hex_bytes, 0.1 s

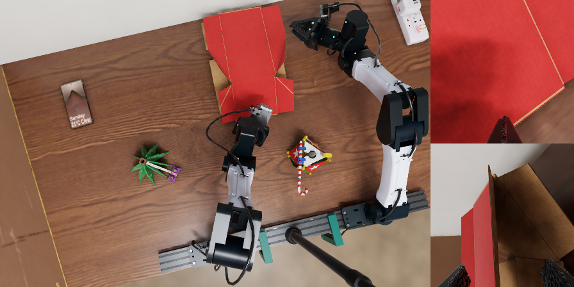R 259 930 495, -84 28 46, 34 94 4, 46. L 135 979 211, 35 63 70, 90 -1 -44, 0. Camera 1043, 0 99 13, 100 0 0

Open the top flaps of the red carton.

7E77E68667FE7F680A7F184280183B80B84080FFFF
